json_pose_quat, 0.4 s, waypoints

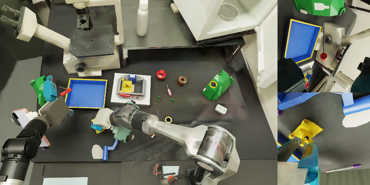R 279 122 46, 22 44 -87, -90 43 -2, 21. L 359 234 170, 81 -11 -58, 58 27 77, 11. Camera -2 10 846, 45 -10 -89, -12 -99 5
{"right": {"position": [0.279, 0.122, 0.046], "rotation": [0.219, -0.520, 0.816, 0.127], "gripper": 0.021}, "left": {"position": [0.359, 0.234, 0.170], "rotation": [0.395, 0.556, 0.692, 0.238], "gripper": 0.011}}

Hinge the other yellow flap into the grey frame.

{"right": {"position": [0.279, 0.122, 0.045], "gripper": 0.014}, "left": {"position": [0.358, 0.236, 0.172], "rotation": [0.395, 0.552, 0.694, 0.238], "gripper": 0.000}}
